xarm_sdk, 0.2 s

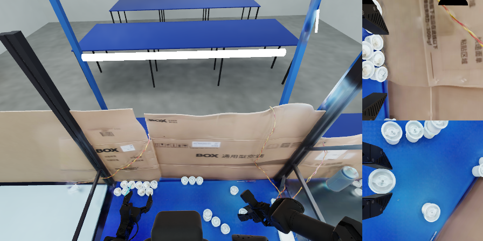R 258 -363 77, 26 22 -94, 63 -77 0, 49. L 374 227 123, 95 -16 -26, -16 -99 -1, 108. Camera -55 -34 1188, 69 1 -72, -1 -100 -3
right.set_servo_cartesian([258.0, -363.2, 76.8, -179.8, -20.0, 39.3])
right.set_gripper_position(384)
left.set_servo_cartesian([374.0, 226.5, 122.5, -178.4, -74.6, -11.0])
left.set_gripper_position(850)

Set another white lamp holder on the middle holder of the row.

right.set_servo_cartesian([251.8, -328.8, 82.8, -179.7, -20.2, 39.7])
right.set_gripper_position(239)
